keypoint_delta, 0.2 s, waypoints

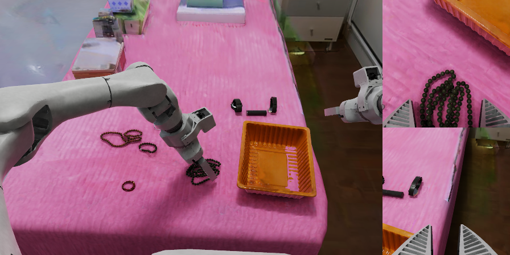R 416 652 749, -8 71 70, 99 -1 13, 35. L 26 776 649, 33 92 20, 52 0 -85, 90. Camera 805, -1 69 73, 100 2 0

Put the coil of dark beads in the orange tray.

R500500500495500499504500500 L500507501501500496497499504
